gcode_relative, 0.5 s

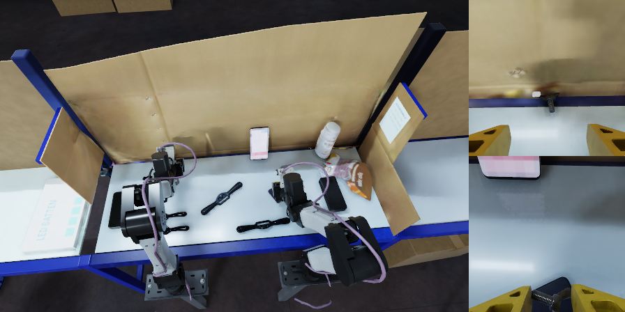R 321 -178 57, 79 7 -61, 9 -100 0, 25. L 464 255 61, 84 0 -55, 0 -100 0, 49. Camera -158 28 970, 57 -3 -82, -8 -100 -2

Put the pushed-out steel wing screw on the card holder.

T1 G91 G1 X-1.5 Y0.3 Z-18.3 A-0.1 B0.0 C0.0 S22.8
T2 G91 G1 X0.0 Y0.0 Z0.0 A0.0 B0.0 C0.0 S49.4
